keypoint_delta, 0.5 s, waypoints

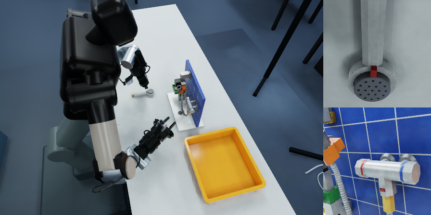R 45 965 610, 67 -8 74, 75 13 -65, 30. L -101 1016 917, 24 97 5, -19 -1 98, 41. Camera 1114, 0 81 59, 100 0 0

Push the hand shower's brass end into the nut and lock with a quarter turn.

R500500500497500503503501497 L437547486501500497500500505
